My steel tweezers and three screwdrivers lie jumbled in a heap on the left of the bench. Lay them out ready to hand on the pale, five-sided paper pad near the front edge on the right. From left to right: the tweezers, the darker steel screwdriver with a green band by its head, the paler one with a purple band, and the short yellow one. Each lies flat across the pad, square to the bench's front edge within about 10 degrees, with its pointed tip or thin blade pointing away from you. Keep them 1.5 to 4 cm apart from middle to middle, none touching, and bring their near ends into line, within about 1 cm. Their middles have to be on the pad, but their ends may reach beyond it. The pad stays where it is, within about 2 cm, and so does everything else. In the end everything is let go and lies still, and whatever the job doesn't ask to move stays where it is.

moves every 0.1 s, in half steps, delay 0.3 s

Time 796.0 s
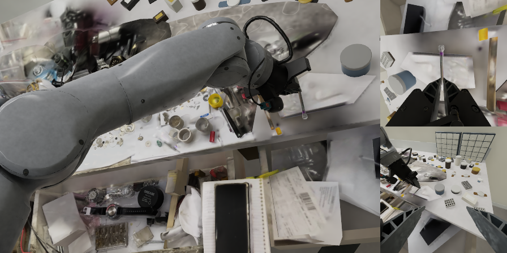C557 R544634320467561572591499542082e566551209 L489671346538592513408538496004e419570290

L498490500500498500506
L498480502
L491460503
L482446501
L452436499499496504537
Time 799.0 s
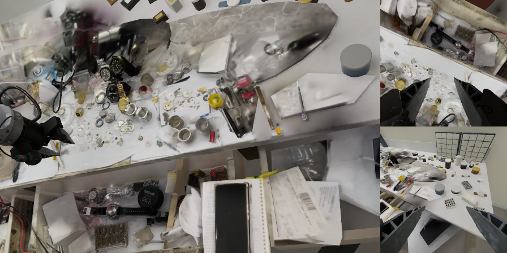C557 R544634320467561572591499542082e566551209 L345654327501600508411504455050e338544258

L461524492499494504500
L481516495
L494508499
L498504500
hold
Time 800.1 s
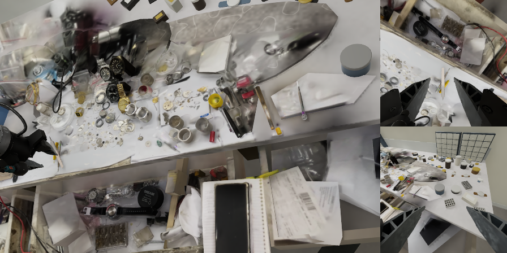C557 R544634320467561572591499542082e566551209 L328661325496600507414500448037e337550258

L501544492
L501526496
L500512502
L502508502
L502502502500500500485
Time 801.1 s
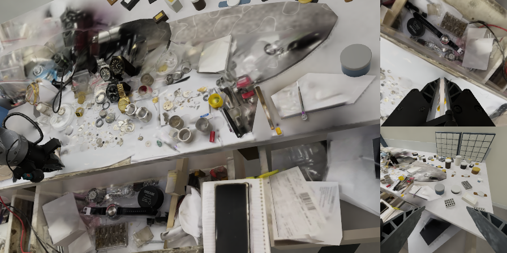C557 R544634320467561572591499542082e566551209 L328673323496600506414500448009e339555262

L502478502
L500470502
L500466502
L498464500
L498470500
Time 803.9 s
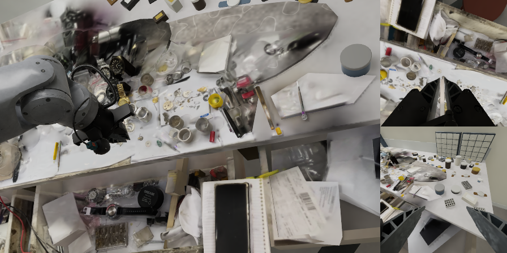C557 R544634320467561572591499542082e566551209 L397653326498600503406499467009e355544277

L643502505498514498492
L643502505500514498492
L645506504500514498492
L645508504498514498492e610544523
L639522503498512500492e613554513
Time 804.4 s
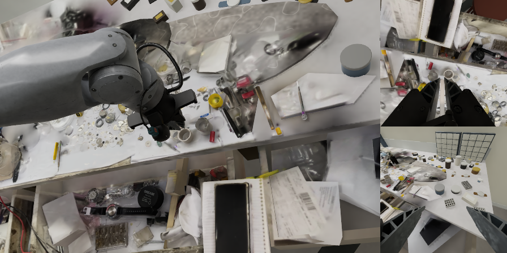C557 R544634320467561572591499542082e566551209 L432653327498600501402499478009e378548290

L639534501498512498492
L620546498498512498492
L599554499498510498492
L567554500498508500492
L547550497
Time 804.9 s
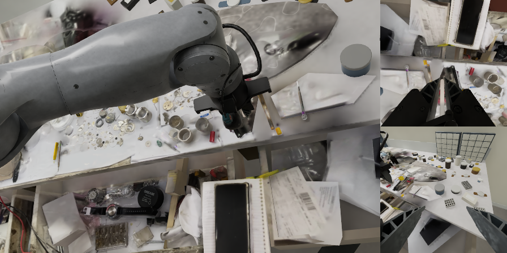C557 R544634320467561572591499542082e566551209 L468659329500600501400500490009e407559293

L525540498
L511532496
L502520498
L502514498e499522496
L502508498e496518497
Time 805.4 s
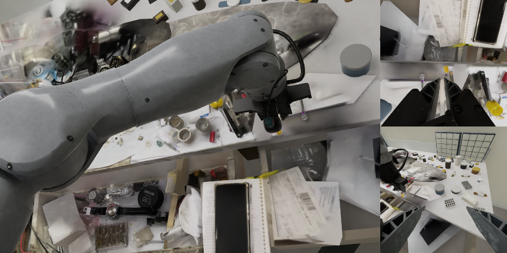C557 R544634320467561572591499542082e566551209 L478669329500600500400500494009e421570289

L505504493
hold
hold
hold
L500504500
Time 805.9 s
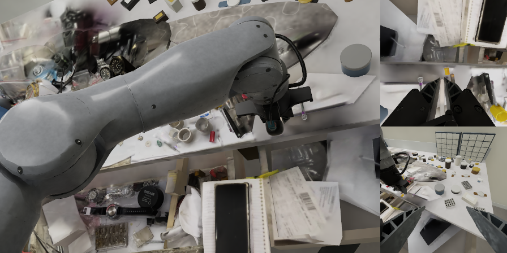C557 R544634320467561572591499542082e566551209 L478671329500600500400500494009e422573288

L500506500
L500504500500500500514
L502502498500502500508
L502492498500502500505
L502484498
L494462501
L485446504e457476518
L455436505500500498534e423466525
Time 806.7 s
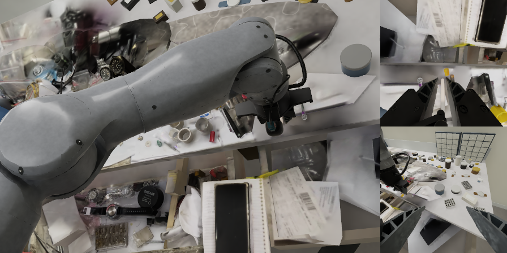C557 R544634320467561572591499542082e566551209 L478671328499600500400499495016e419572289

L434438498499498496534
L396446503500498500521
L383454500
L372470501
L370482501
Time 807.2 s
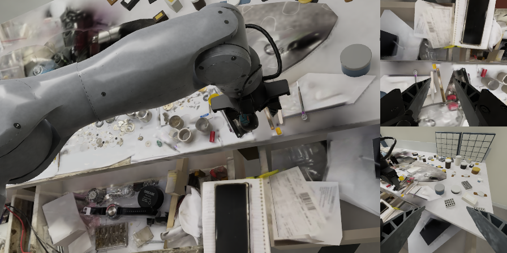C557 R544634320467561572591499542082e566551209 L468658328500600499400500494048e405565293

L371494497498498500500
L371496497
L371498499
L371498497
L371500497
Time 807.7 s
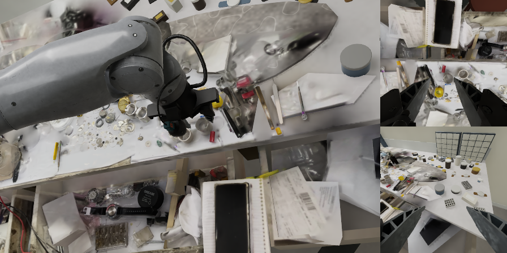C557 R544634320467561572591499542082e566551209 L437653328500600498400500494049e377557290

L371500497498498500500
L371500497
L371498497
L371498495498496500500
L373498495
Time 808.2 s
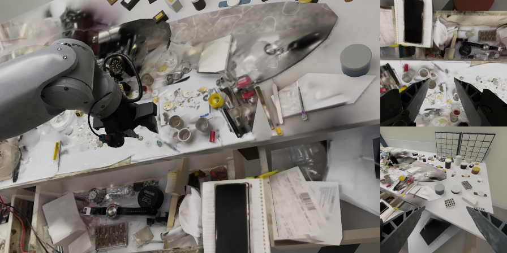C557 R544634320467561572591499542082e566551209 L404653327500600498400500495049e356554279

L373500497
L371500497
L371500497498496500500
L371500497
L373502497
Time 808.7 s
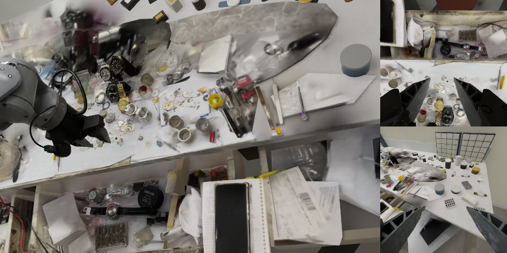C557 R544634320467561572591499542082e566551209 L373653326500600497400500494049e342553266

L371506495
L375510497497496504500
L389520497
L415530497
L434534494
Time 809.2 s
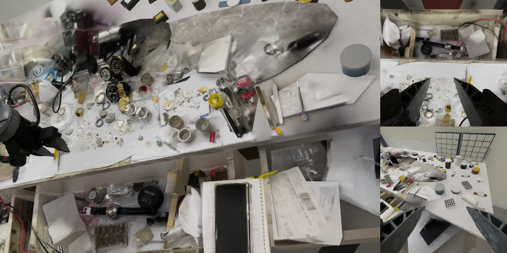C557 R544634320467561572591499542082e566551209 L341654325502600496400502493049e339550260

L462526496e520502527
L480516497e520492527
L490504499
L496498501
hold
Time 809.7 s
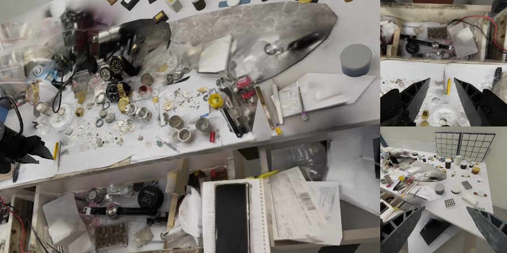C557 R544634320467561572591499542082e566551209 L325661324502600495400501491049e341551265

hold
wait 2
L500514502500500500466
L499528504500500500466
L502548498498500500479
L502558498e526532530
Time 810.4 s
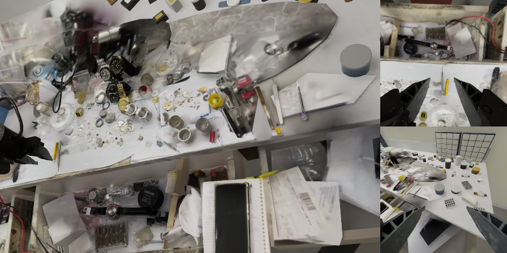C557 R544634320467561572591499542082e566551209 L324661325501600495400500492043e343551267

L503548496e524522528
L495528493
L498514498
L500510498
L500508498
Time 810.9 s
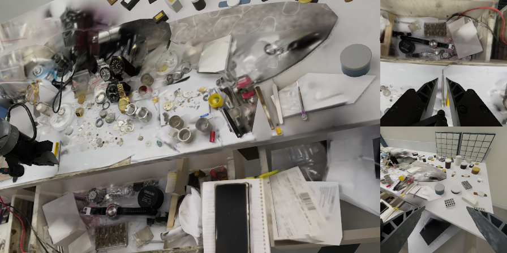C557 R544634320467561572591499542082e566551209 L324671325501600495400501492016e347556272

L500506498
L500504498500500500484e511494510
L502502498500500500484e512490512
L498498498500500502495
hold
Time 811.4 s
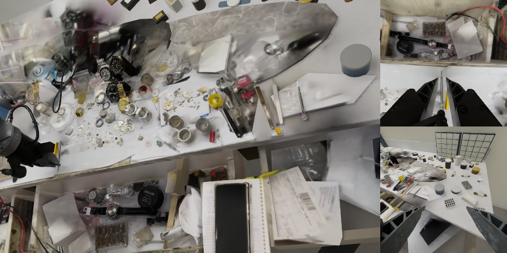C557 R544634320467561572591499542082e566551209 L324673325501600495400500491011e348558272

L500494500
L500490500
L498480500
L498472500e507470507
L498466502e509464507
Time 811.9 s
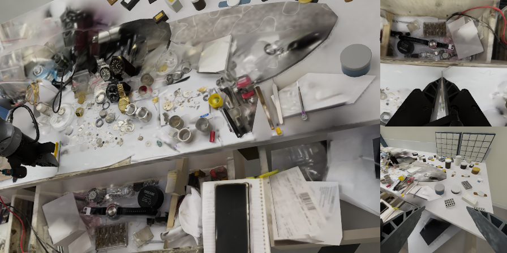C557 R544634320467561572591499542082e566551209 L324672325501600495400500492004e349555273

L496464501
L498470502
L498476500
L496488497
L494496499e509492507
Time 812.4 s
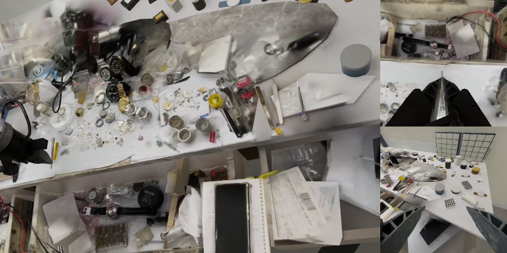C557 R544634320467561572591499542082e566551209 L324665325501600495400500492004e349550273

L494500497e509496509
L496498499
L498496502
hold
hold
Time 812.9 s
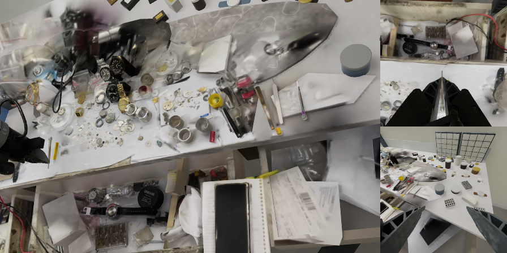C557 R544634320467561572591499542082e566551209 L324664325501600495400500491004e349548274

hold
hold
L510492501500494500497
L520486503500488500497
L545468507500472498497
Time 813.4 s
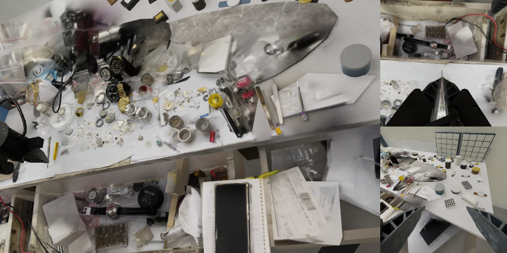C557 R544634320467561572591499542082e566551209 L324663325500600495400500491004e350546273

L568454508501458496497
L589454513503454496497e525440506
L597462515500452498497e538442516
L596478508498454500497
L596490510498454498497
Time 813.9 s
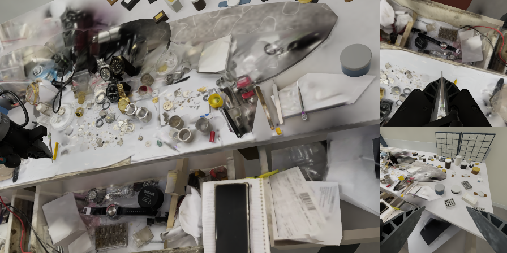C557 R544634320467561572591499542082e566551209 L337656327504600497408503461004e352539273

L598498507496452497497
L599498511498452498497
L601498511499454496497
L601500511497452495497
L601500511497452495497
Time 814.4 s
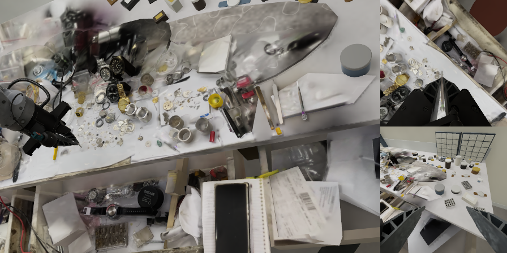C557 R544634320467561572591499542082e566551209 L359653329507600498432503427004e360532277

L604502510497452495497e514510512
L604502508495452493497e512514514
L608502508495452491497
L602502509495452495497
L604502510495452495497
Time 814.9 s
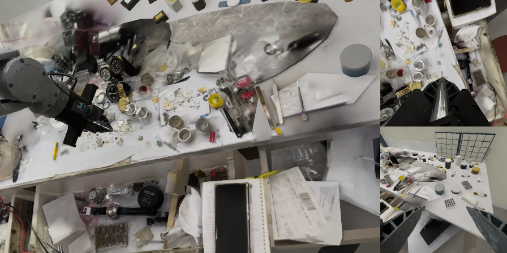C557 R544634320467561572591499542082e566551209 L387652333512599500478503403004e367532282

L604502510495454493497
L603502512495452493497
L603502512493452493497e515540519
L603502512493452493497e515546519
L606504510493452491497
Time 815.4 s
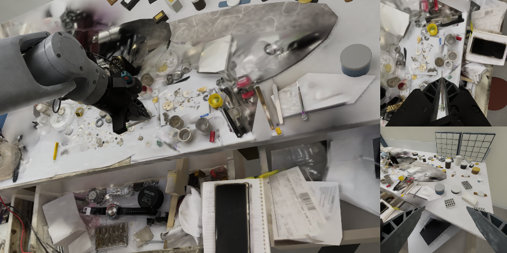C557 R544634320467561572591499542082e566551209 L409652335515599501520498402004e372536286

L606502510493452493497
L606502510491452493497
L606502510491452491497
L604502510491452491497
L602502509491452493497e567522514
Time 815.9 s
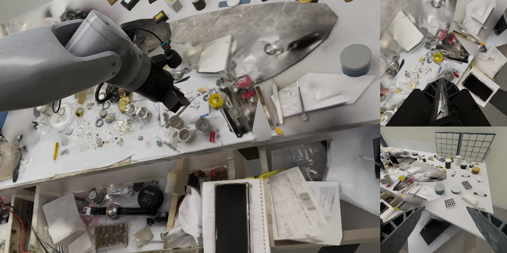C557 R544634320467561572591499542082e566551209 L435652339519598503561491422004e379545290

L604506510491454493497e575522513
L599510513491454495497
L597522511489452492497
L597530511489452492497
L582546504489456492497
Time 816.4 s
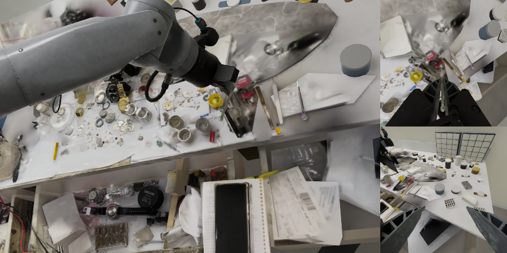C557 R544634320467561572591499542082e566551209 L460653342524597505589480458004e393553294

L572556503489458492497e553592484
L546556501491468495497e537590479
L539552494491476491497
L519540497495488495497
L509532497
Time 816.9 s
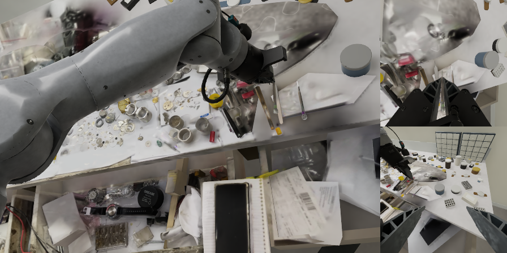C557 R544634320467561572591499542082e566551209 L480662345527596508596473497004e409567292

L502522500e510532487
L500516498e501530490
L505508493
L498504498
L496502501
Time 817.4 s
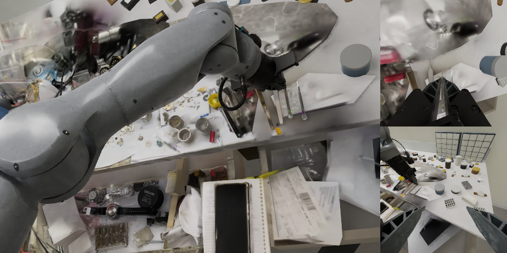C557 R544634320467561572591499542082e566551209 L483670345528596507596471504004e415577289

hold
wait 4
L500506500
L500510500
L502506498500500500514
L503500496500500500510
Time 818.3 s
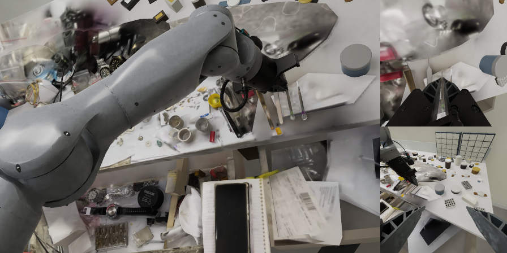C557 R544634320467561572591499542082e566551209 L483671345529595507595471506004e415579288

L502490498500500500506
L502482500
L493460503
L486446502502502500500e452488513
L451436503502502502536e421486514
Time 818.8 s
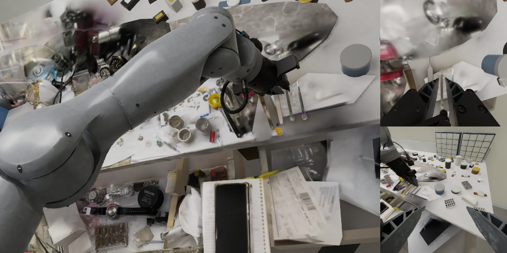C557 R544634320467561572591499542082e566551209 L483671344529596506595471506014e413579288

L432436498500500502536
L395446498501500506523
L377452498501502506505
L365470498501500506500e384492480
L365480498501500506500e393500472
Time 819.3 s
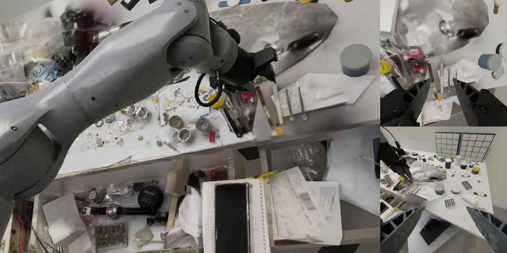C557 R544634320467561572591499542082e566551209 L472659343526596506596474505047e397575291

L370492490499500506500
L368498492499500506500
L365498494499500506500
L363498494499500508500
L363498494501500508500
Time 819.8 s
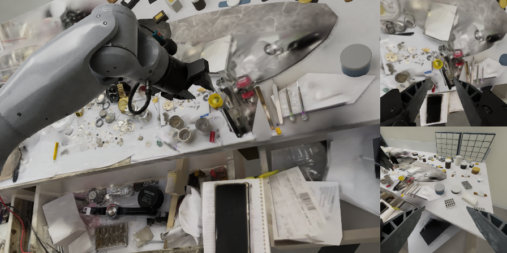C557 R544634320467561572591499542082e566551209 L439653342520598506598480504049e371572286

L365498494501500508500
L366500492499500508500
L367498494499500506500
L365498494499500506500
L363498494501498508500
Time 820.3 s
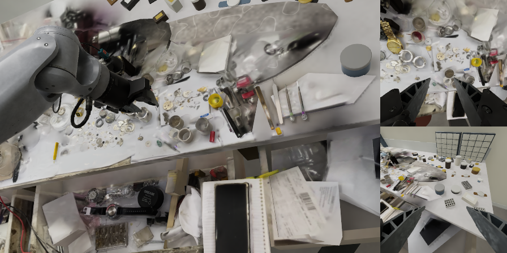C557 R544634320467561572591499542082e566551209 L405653340513599505599487502049e353568276

L367498494501498506500
L368500492499498506500
L358496493499500510500
L355494494500500510500
L357496495500500510500
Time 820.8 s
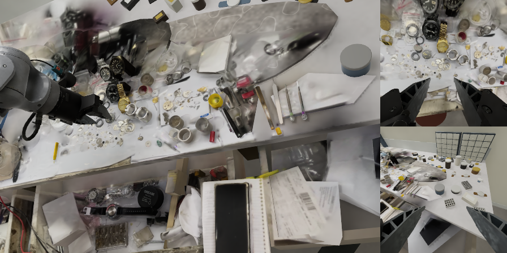C557 R544634320467561572591499542082e566551209 L372653338509600505600491501049e343563266

L359500493499498510500e503482505
L374514493499498510500e510498514
L387524495499500510500
L414532493499500508500
L432534494499500506500
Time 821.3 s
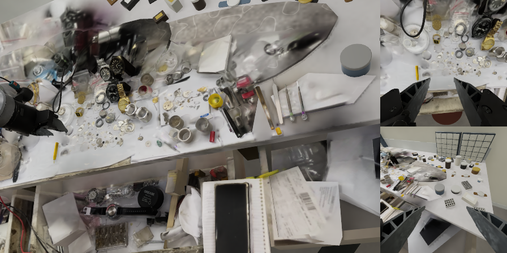C557 R544634320467561572591499542082e566551209 L338654336502600504600498500049e342553266

L462526496
L478516497
L494508499e512500514
Le509494509
hold
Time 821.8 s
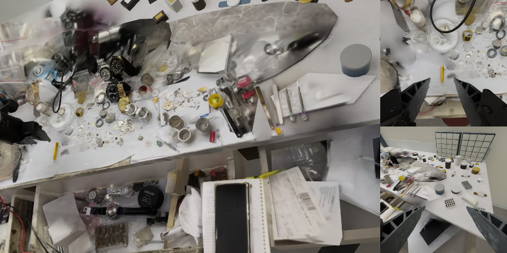C557 R544634320467561572591499542082e566551209 L320660336497600504600503500049e345558270

L501496504
L502498502
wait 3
L502514500498500498471
L502528498499500496471
L499548492498500498482
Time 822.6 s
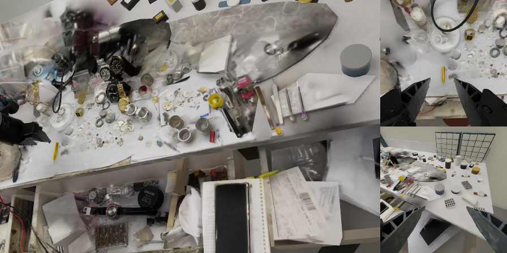C557 R544634320467561572591499542082e566551209 L319661335497600504600503500049e347558271

L498560490498500498500
L501548494
L501530496
L500516500
L500510498
